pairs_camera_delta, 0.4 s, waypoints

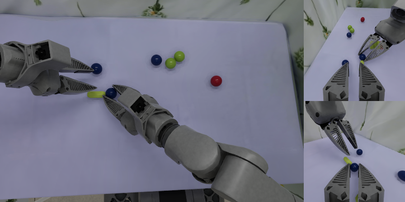R -116 -21 608, -63 -38 68, 65 -73 19, 33. L -173 -60 578, 44 4 90, 21 97 -14, 42. Camera 622, 5 -21 -98

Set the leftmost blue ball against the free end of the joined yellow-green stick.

R: grip=-7 | L: position x=-12 y=-37 z=+7 rotation rx=-0.1 ry=+4.0 rz=-16.8 grip=+8
